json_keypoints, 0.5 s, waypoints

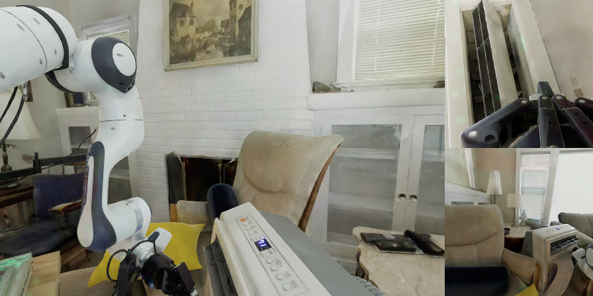R 411 -3 98, 43 -86 -27, -9 25 -96, 0. Camera 204 -437 532, 52 84 -14, 85 -53 -1
{"arm": {"points": [358.9, 100.0, 129.6, 411.5, -5.9, 107.4, 409.7, -1.0, 88.1]}}

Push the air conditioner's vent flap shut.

{"arm": {"points": [383.8, 92.6, 161.2, 432.6, -15.4, 140.0, 430.4, -10.7, 120.7]}}
